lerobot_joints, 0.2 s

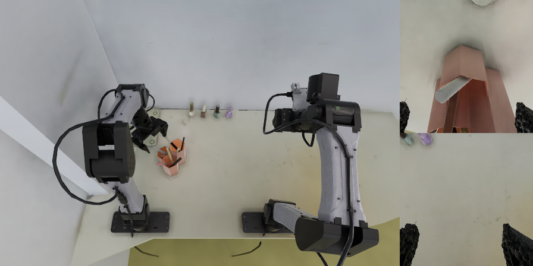R joints -7 67 82 -75 -5 -6, 256 -243 278, 50 4 -86, 1 -100 -4, 70. L joints 1 99 75 -75 14 -48, 272 194 104, -16 -25 -96, 76 -65 4, 86. Camera -141 44 856, 52 -2 -85, 0 -100 3
{"right_j1.pos": -6.9, "right_j2.pos": 66.6, "right_j3.pos": 82.0, "right_j4.pos": -75.4, "right_j5.pos": -5.4, "right_j6.pos": -5.6, "right_grip.pos": 75, "left_j1.pos": 1.0, "left_j2.pos": 99.4, "left_j3.pos": 75.4, "left_j4.pos": -75.3, "left_j5.pos": 14.4, "left_j6.pos": -47.6, "left_grip.pos": 92}

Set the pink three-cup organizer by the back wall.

{"right_j1.pos": -7.8, "right_j2.pos": 68.8, "right_j3.pos": 85.6, "right_j4.pos": -76.1, "right_j5.pos": -0.7, "right_j6.pos": -1.3, "right_grip.pos": 76, "left_j1.pos": 1.6, "left_j2.pos": 103.3, "left_j3.pos": 75.8, "left_j4.pos": -77.3, "left_j5.pos": 18.1, "left_j6.pos": -49.8, "left_grip.pos": 91}
